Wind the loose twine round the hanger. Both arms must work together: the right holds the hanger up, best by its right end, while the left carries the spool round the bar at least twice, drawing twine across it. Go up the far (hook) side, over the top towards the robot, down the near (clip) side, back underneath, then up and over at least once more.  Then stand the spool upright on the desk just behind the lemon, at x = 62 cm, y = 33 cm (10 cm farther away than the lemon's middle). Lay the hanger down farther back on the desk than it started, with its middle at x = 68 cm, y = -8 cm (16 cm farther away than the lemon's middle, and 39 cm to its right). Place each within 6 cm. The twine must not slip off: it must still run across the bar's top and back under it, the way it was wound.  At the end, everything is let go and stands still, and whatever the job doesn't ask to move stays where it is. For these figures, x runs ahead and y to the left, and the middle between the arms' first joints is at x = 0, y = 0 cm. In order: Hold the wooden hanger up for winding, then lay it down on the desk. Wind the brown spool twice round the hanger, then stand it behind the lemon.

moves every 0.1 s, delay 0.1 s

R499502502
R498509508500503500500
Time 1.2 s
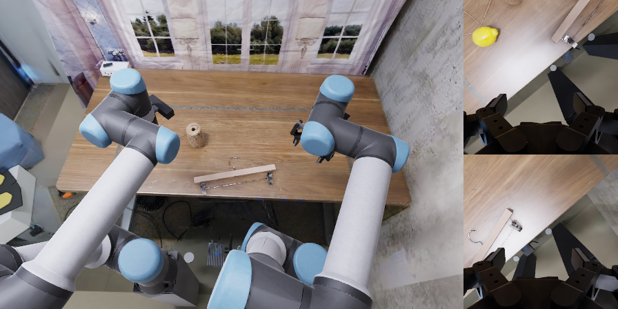C559 R563697369499600500572500431085 L438698371500600498575498434085

R495519517500507500500
R490530524500511500500
R485540529499513500500
R479549531499515500500
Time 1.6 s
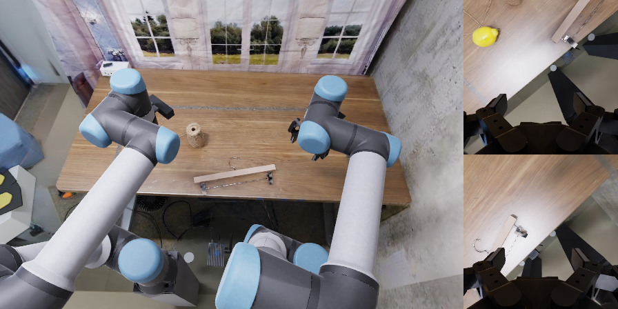C559 R561705377500600501564501423085 L438698371500600498575498434085

R475556531499516500500
R469560528499517500500
R465563524499518500500
R462564518499519500500
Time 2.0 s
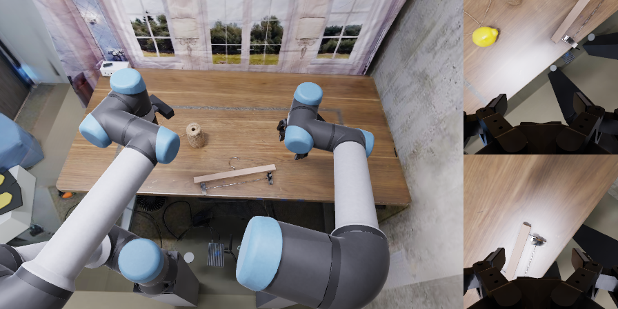C559 R551725389500600501546500411085 L438698371500600498575498434085

R462563512499518500500
R463559506499516500500
R466553501499514500500
R470545497499512500500
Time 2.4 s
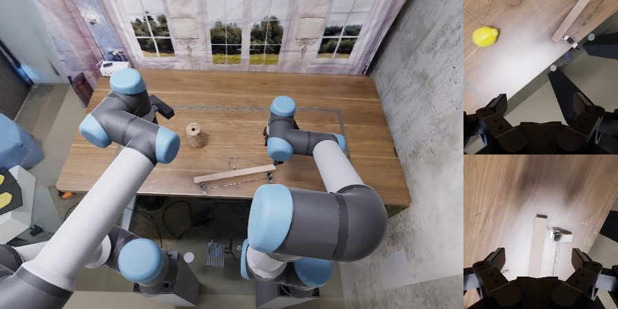C559 R538745394500600501527501404085 L438698371500600498575498434085

R477535495499510500500
R486523494499506500500
R494512495
R498505496
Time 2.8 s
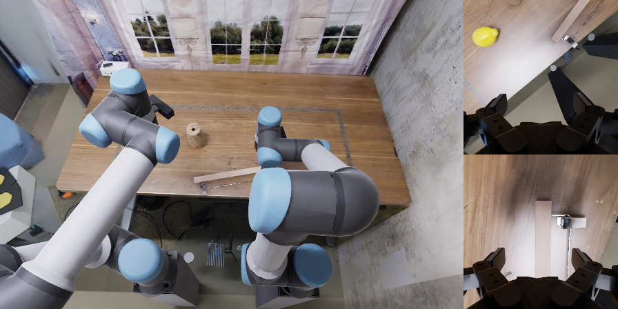C559 R532754393500600501518501402085 L438698371500600498575498434085

R499503497
R500503497
R500503497
R500503497
R500502497
R500502497
R500502498
R500502498
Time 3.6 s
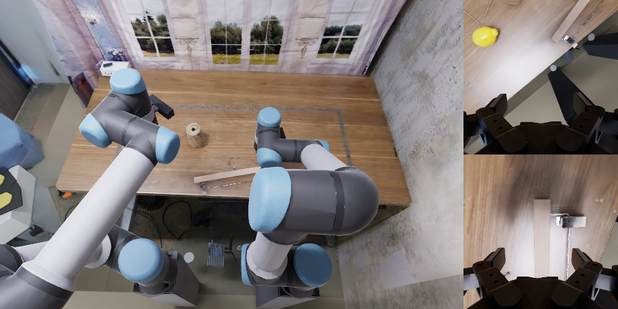C559 R532755393500600500518500402085 L438698371500600498575498434085

R500502498
R500501498
R500501498
R500501498
R500501498
R500501498
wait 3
L503502507500502500500
L510507525500507500500
L521515551500515500500
L530527575501521500500
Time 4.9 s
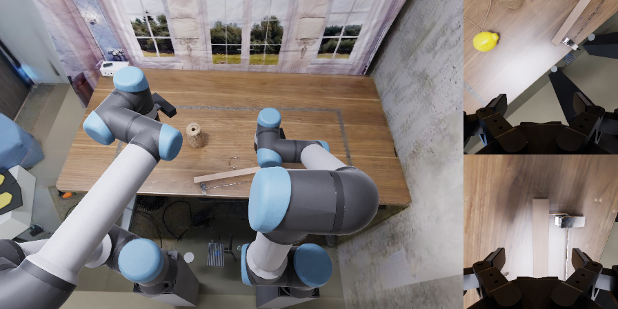C559 R532755393500600500518500402085 L441700379500600498570498429085

L536540590501526500500
L538554595501528500500
L536563592501528500500
L531566580501525500500
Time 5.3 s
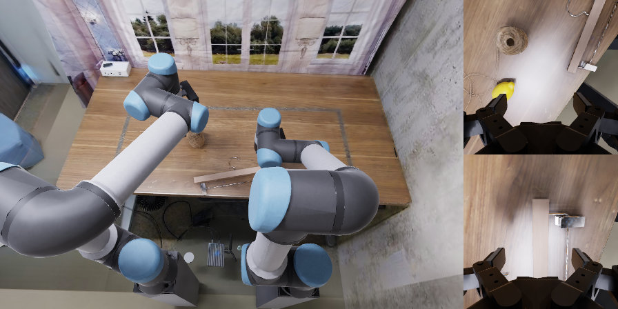C559 R532755393500600500518500402085 L456717411500600499543499410085

L523559562501520500500
L515541539500513500500
L506519517500506500500
L501505505
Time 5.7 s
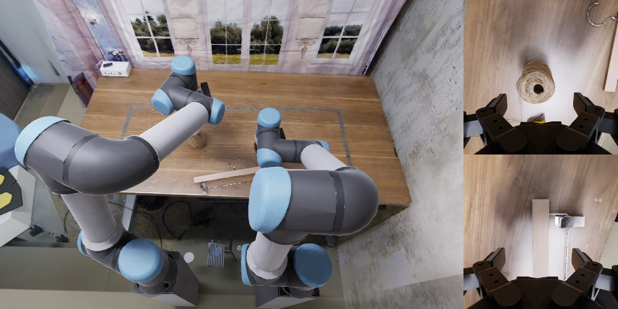C559 R532755393500600500518500402085 L463733427500600500525500403085

hold
hold
hold
R500504500500500500462 L499506501
R500508499500500500462 L499512501
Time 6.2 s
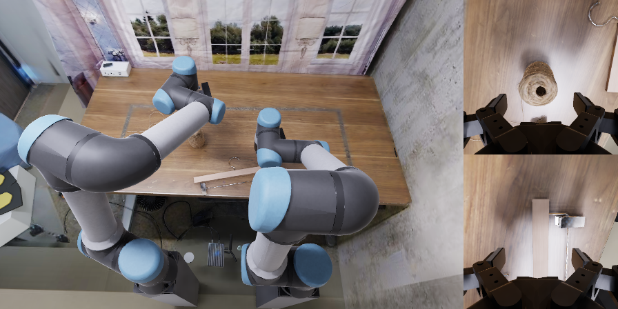C559 R532755393500600500518500402082 L462733427500600500524500403085

R499511498500500500465 L498517501
R499508498500500500480 L498513501
R500508499 L498513500
R500509500 L499514500
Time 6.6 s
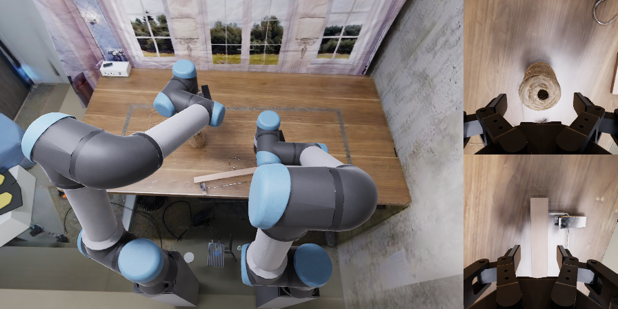C559 R532757392500600500518500402047 L462738428501600500524500403085

R500513499 L499518500
R500509500 L499513500
R501509500 L499513499
R501509501 L499514499
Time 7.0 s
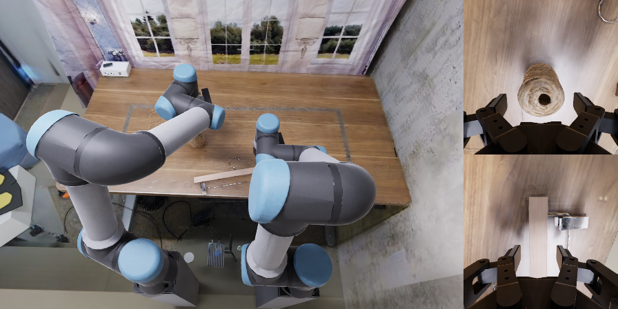C559 R532761392500600500518500402046 L462742428501600500524500403085

R500512500 L499519499
R500508500 L499513499
R500509500 L499513498
R501510501 L499514499
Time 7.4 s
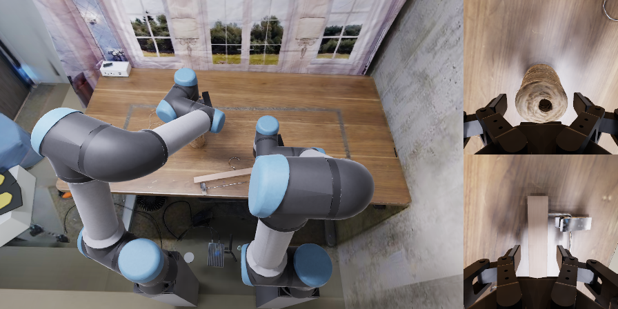C559 R531763391500600500518500402046 L462746428501600500524500403085

R501513501 L499519499
R501508501 L499513499
R501507500 L499510498
R501506500 L499509498
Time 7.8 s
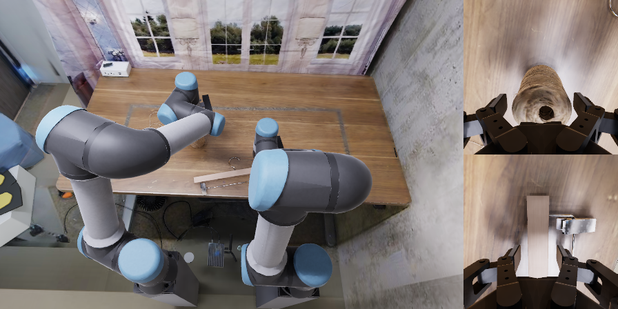C559 R531766392500600500518500402046 L462751428501600500524500403085

R501506500 L499509499
R501504501 L499507499
R501502501500500500463 L499504499500500501460
R501501501500500500463 L500502499500500501460
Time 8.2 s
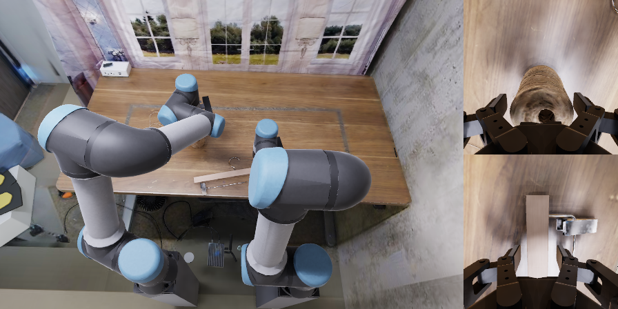C559 R531768391500600500518500402044 L462753428500600500524500403084

R501500501500500500466 L500501499500500501460
R501500501500500500482 L500500499499500500460
R501500501500500500473 L500500499499501500460
R501500501500500500473 L501500499500501500460
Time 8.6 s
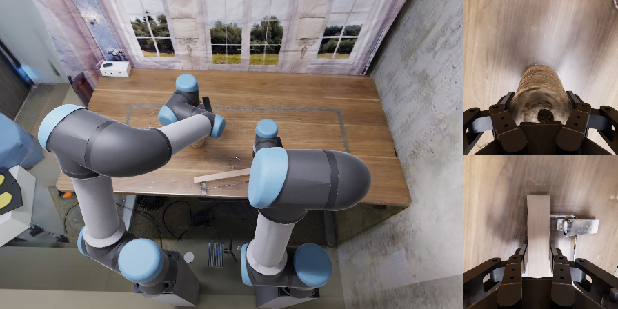C559 R531768391500600500518500402027 L461753428500600500524500403064

R501500501500500500473 L501500499500500500460
hold
hold
hold
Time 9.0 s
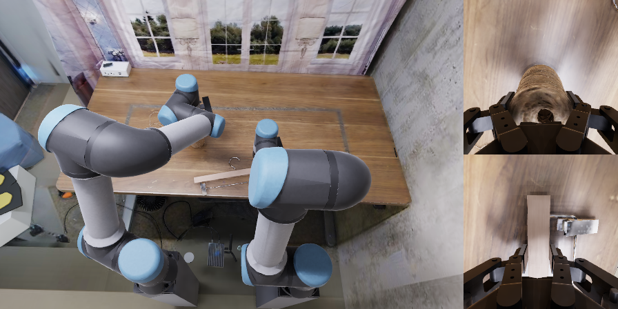C559 R532768391500600500518500402027 L461753428500600500524500403064

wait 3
R497493507 L500494505500500499490
R495487513500500501490 L499488511501501497490
R491476525 L496478520502501494490
R489469531500500502490 L494472526502501492490
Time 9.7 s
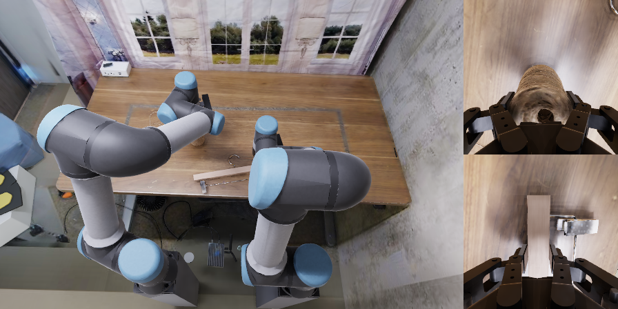C559 R531764395499600500518500402027 L461750431503600501524500403064

R485460540500501502490 L491463532502500489490
R484457543500501503490 L490460535503501487490
R483455545 L489459537504501485490
R483456545500500502490 L489459537504501484490
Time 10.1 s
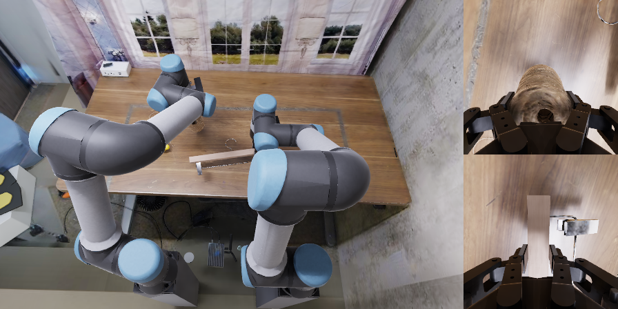C559 R526750410497600499517500401027 L459736443518598504522499403064

R483456544500500502490 L488459537504501483490
R482456545499500503490 L487459537504502482490
R482456544 L486460537504502481490
R482457545499500502490 L486459537504501480490
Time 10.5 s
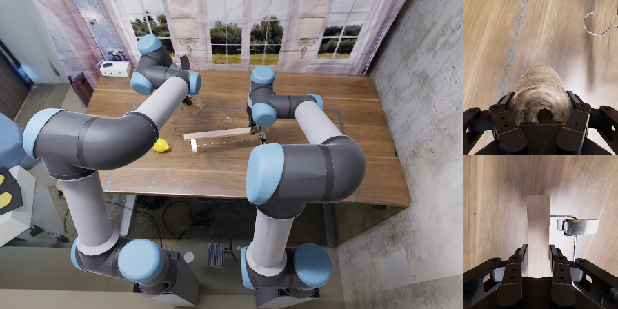C559 R521734427494600499517500401027 L455721456540591507520499402064

R483457544500500502490 L487459537505501480490
R482457544500500503490 L487459537505501480490
R482457544 L488459537505502480490
R482457544500501503490 L487459537504502480490
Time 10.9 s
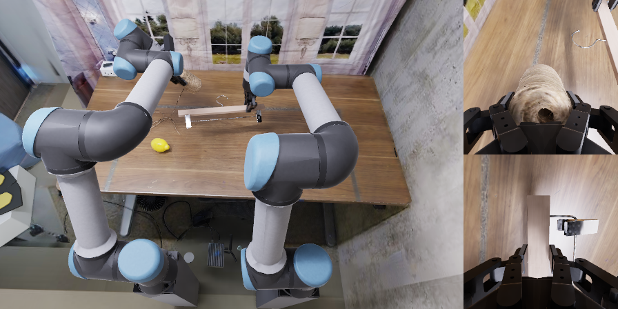C559 R516718443492600498517500401027 L451705469562578511519499402064

R482457545 L489459538505502480490
R482457544499501503490 L489459538505501480490
R483462540 L491464534504501482490
R485467534 L491469530503501485490
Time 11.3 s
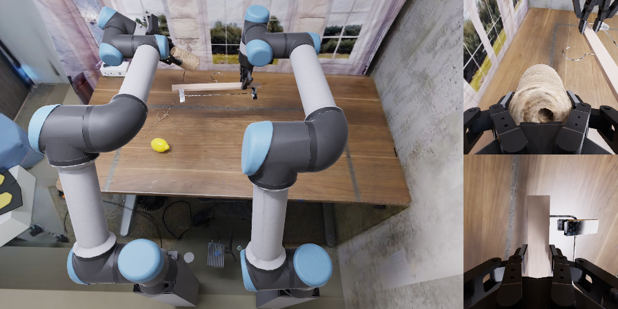C559 R511703459489599498516500401027 L449690483579560513516500401064

R488476525500500501490 L493478522502501490490
R490481519 L495483518502500492490
R494491510 L497492509501500496490
R496497504 L498498505
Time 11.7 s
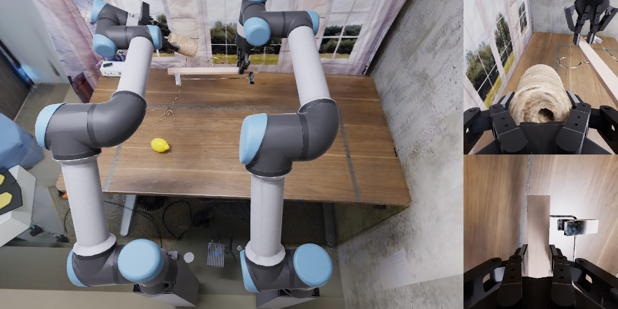C559 R509695467488599498515500401027 L448683489585550513516500401064

R498501500 L498501501
R498501500 L498501501
R498500500 L498501501
R498500499 L498502501
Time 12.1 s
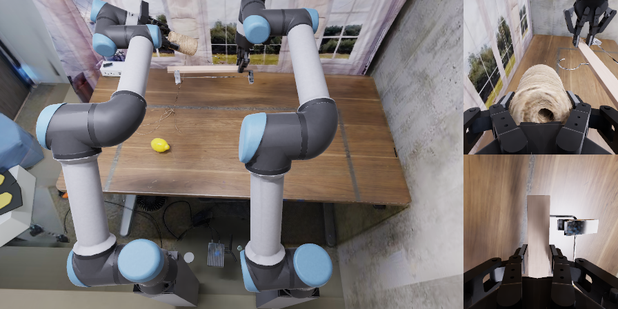C559 R509695467488599498515500401027 L448683489585550513515500401064

R498500499 L498502501
R498500500 L498502500
L498502500
hold
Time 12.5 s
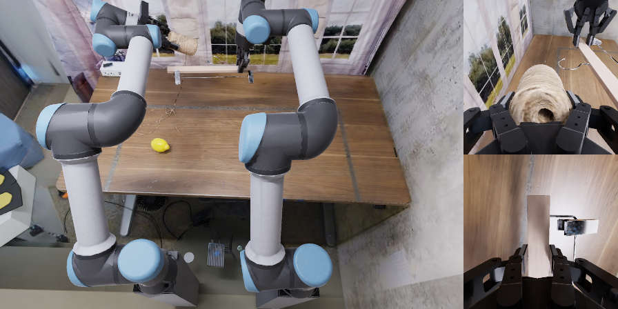C559 R509695467488599498516500401027 L447683489585550513515500401064

R498500499
R498500499
hold
hold
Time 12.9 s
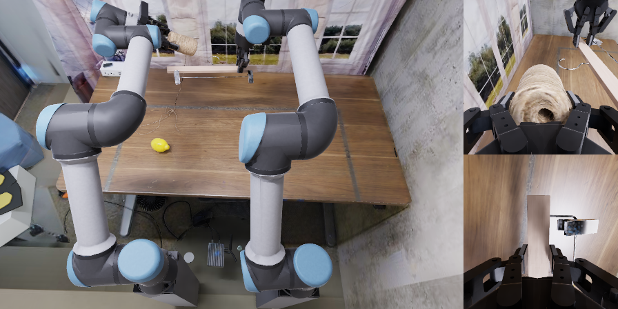C559 R509695467488599498516500401027 L447683489585550513515500401064

hold
hold
hold
hold
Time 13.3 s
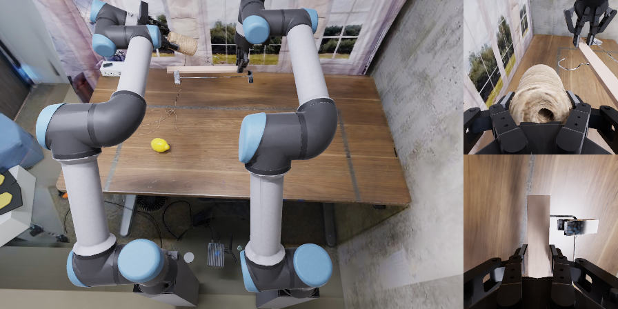C559 R508695467488599498516500401027 L447683489585550513515500401064

hold
hold
hold
hold
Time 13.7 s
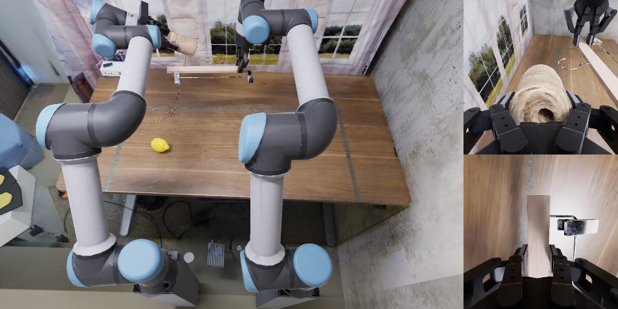C559 R508695467488599498516500401027 L447683489585550513515500401064

hold
hold
hold
hold
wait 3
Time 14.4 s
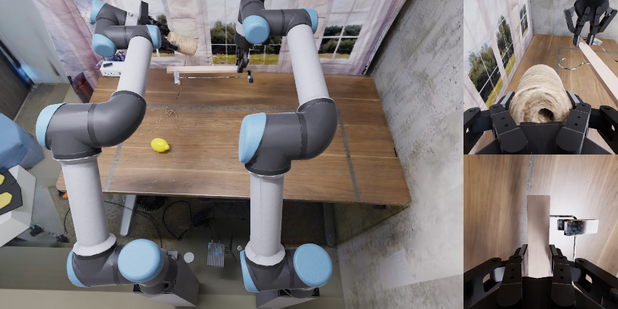C559 R508695467488599498516500401027 L447683489585550513515500401064

hold
hold
hold
hold
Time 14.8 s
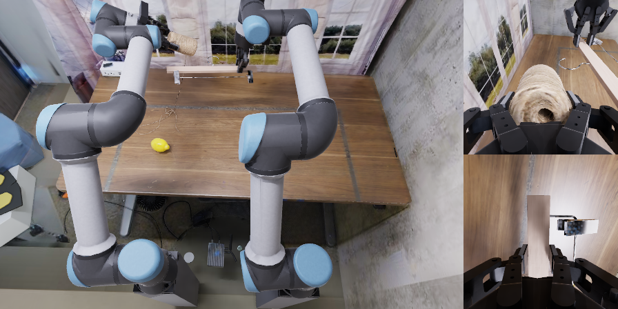C559 R508695467488599498516500401027 L447683489585550513516500401064

hold
hold
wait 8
L498490496
L497479492
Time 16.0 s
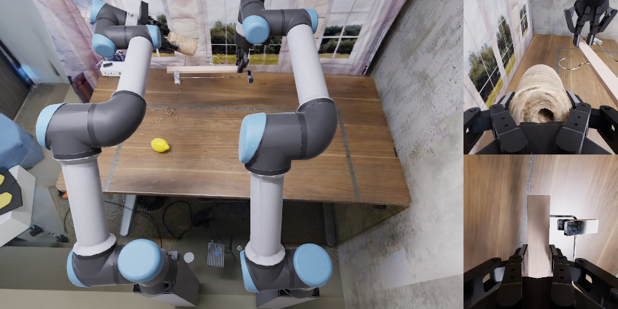C559 R508695467488599498516500401027 L447683489585550513516500401064

L497465483
L500455476
L504452464
L508453456
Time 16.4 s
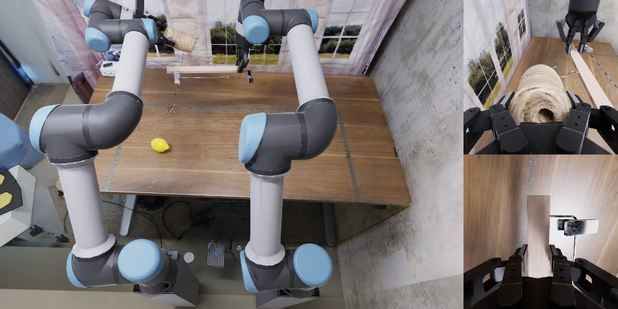C559 R508695467488599498516500401027 L446671482585550513516499401064

L511458449
L513459447
L514461446
L515460446
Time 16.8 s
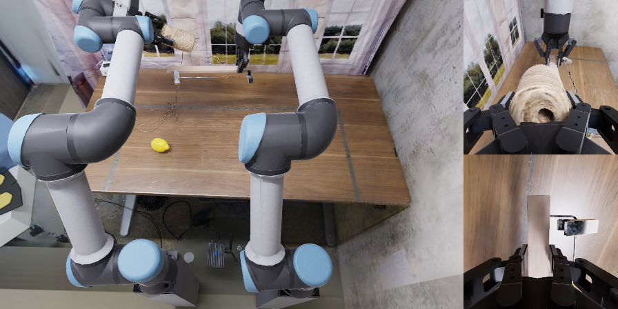C559 R508695467488599498516500401027 L449659464585550513516499401064

L515461447
L515461446
L514462446
L514462446
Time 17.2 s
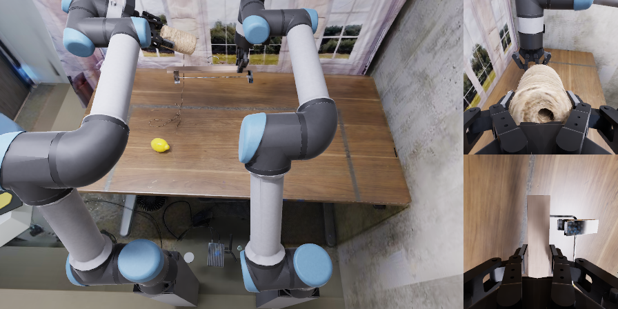C559 R508695467488599498516500401027 L453647446585550513516499401064

L514463446
L515463446
L515463445
L514463446
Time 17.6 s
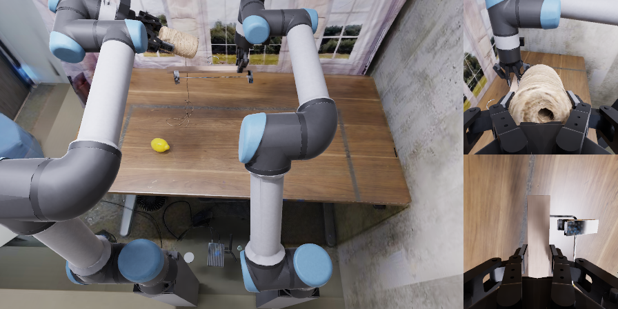C559 R508695467488599498516500401027 L457635427585550513516500401064

L514464445
L514464445
L514464445
L514464446
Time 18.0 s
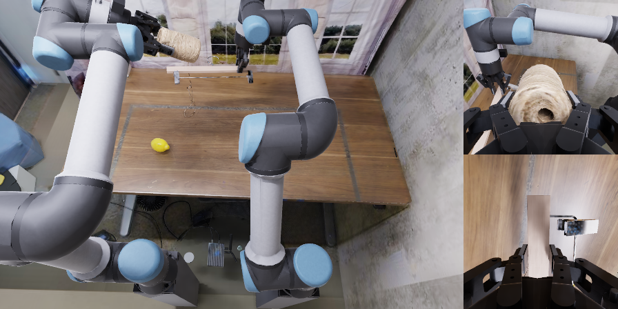C559 R508695467488599498516500401027 L461624409585550513516500401064

L512469453
L510474460
L506485476
L503492488
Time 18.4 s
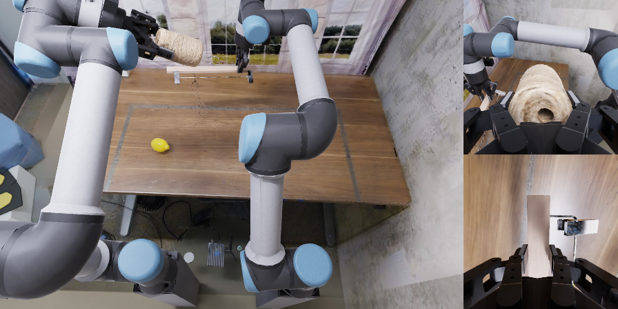C559 R508695467488599498516500401027 L464615395585550514516500401064

L501498496
L501497497
L501497497
L501497497
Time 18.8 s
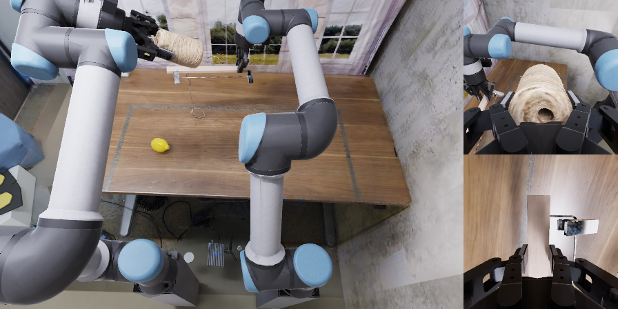C559 R508695467488599498516500401027 L464615395585550513516500401064

L501497497
L501497497
L501497497
L501497497
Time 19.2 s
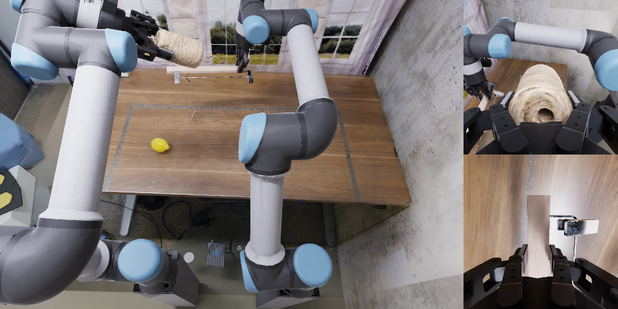C559 R508695467488599498516500401027 L464615394585550513516500401064

L501497498
L501498499
hold
hold
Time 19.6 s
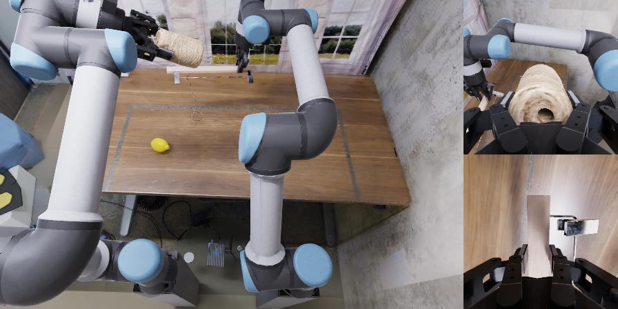C559 R508695467488599498516500401027 L464615394585550513516500401064

hold
hold
hold
hold
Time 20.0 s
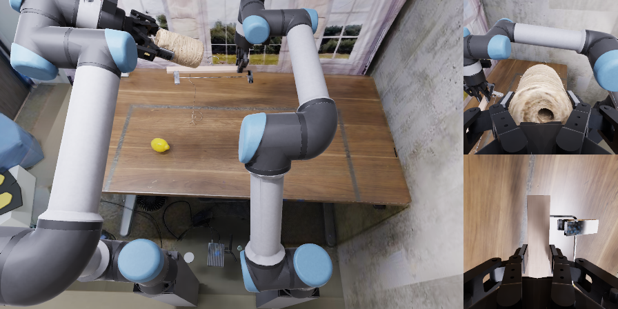C559 R508695467488599498516500401027 L464615394585550513516500401064

hold
hold
hold
hold
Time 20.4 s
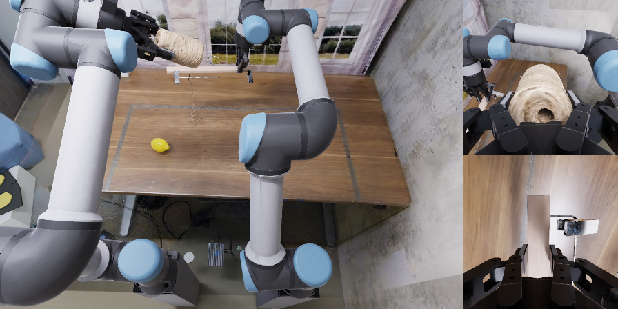C559 R508695467488599498516500401027 L464614394585550513516500401064

hold
hold
hold
hold
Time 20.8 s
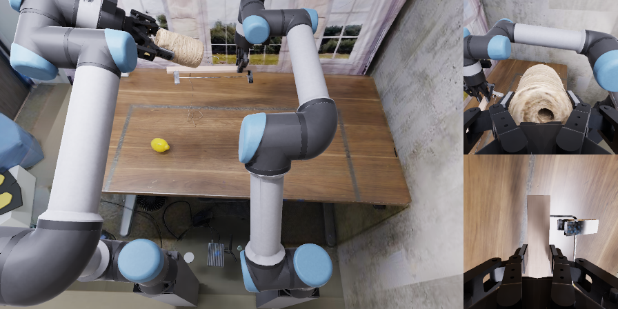C559 R508695467488599498516500401027 L464614394585550513516500401064

hold
hold
hold
hold
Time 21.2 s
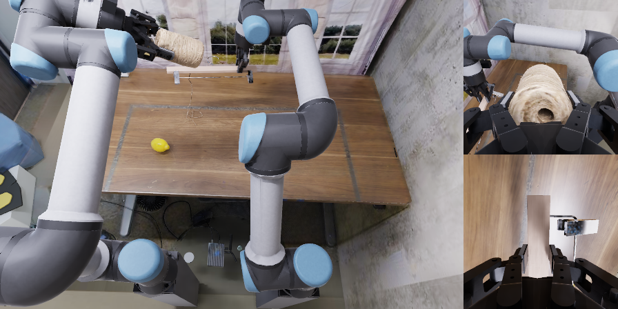C559 R508695467488599498516500401027 L464614394585550513516500401064

hold
hold
hold
hold
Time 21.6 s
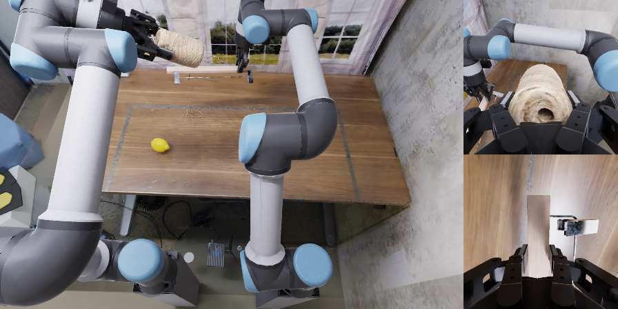C559 R508695467488599498516500401027 L464614394585550513516500401064

hold
hold
hold
hold
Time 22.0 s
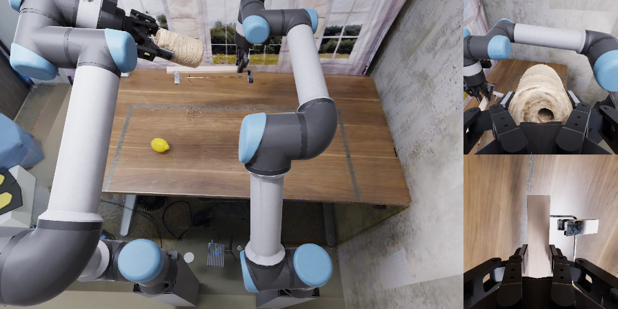C559 R508695467488599498516500401027 L464614394585550513516500401064

hold
hold
hold
hold
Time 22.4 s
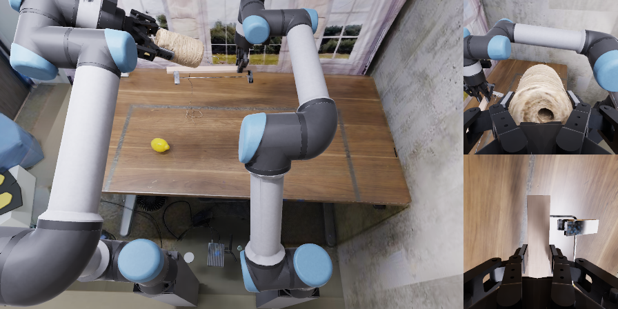C559 R508695467488599498516500401027 L464614394585550513516500401064

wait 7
L503494490
L506487480500499499490
L509479466
L509476460
L511472452
